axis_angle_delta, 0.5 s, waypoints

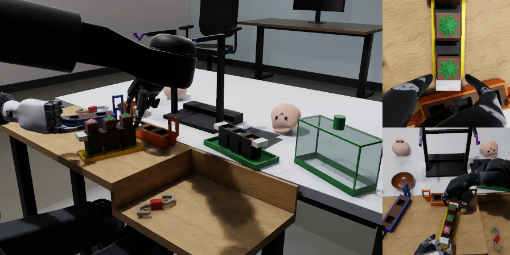R 438 -7 76, -24 5 -97, 26 96 -2, 44, tips -3 90 170, -5 152 186, -15 93 120, -33 96 122, -55 97 119. L 305 45 91, 95 -25 -19, -26 -97 -2, 44, tips -1 105 160, -1 172 167, 8 104 106, 27 105 107, 46 109 110. Camera -155 -801 418, 67 66 -34, 70 -72 -1

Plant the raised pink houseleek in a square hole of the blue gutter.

right position: 0.0 0.0 -0.1; gripper: 5.0; thumb: 0.0 0.1 0.0; index: 0.0 0.0 0.0
left position: -0.1 -0.4 0.2; rotation: -0.88 -0.41 -0.26 1.4; gripper: 5.0; thumb: 0.0 0.1 0.0; index: 0.0 0.0 0.0
